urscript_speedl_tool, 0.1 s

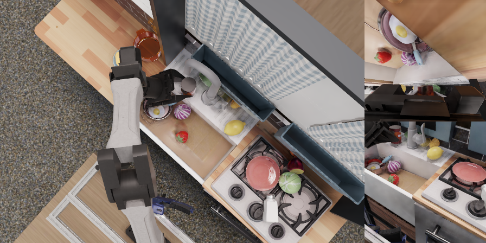R 16 844 165, 65 75 4, -8 1 100, 42. Camera 879, 0 100 8, 100 0 0

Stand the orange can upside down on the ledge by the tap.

speedl(in_tool([0.000, 0.000, 0.000, 0.00, 0.00, 0.00]), a=5)
rq_move(147)
